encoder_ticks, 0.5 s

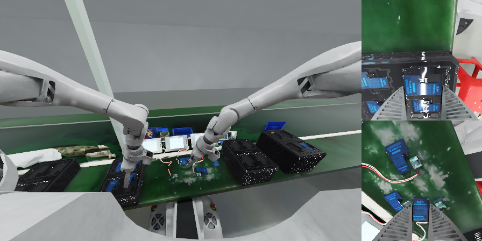R joints 27 -36 -139 -115 -82 28 5, 197 -33 100, 16 35 -92, -91 42 0, 30. L joints -25 46 132 -129 -65 79 -17, 96 309 112, -4 32 -95, -99 -12 -1, 71. Base. Camera -240 25 654, 88 -1 -48, -1 -100 0
2358,1638,471,737,1120,2367,2105,30,1759,2576,3547,582,1310,2947,1855,71,0,0,2048

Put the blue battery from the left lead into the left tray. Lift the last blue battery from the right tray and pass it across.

2342,1649,472,745,1117,2361,2110,24,1746,2557,3588,607,1257,2924,1899,65,0,0,2048
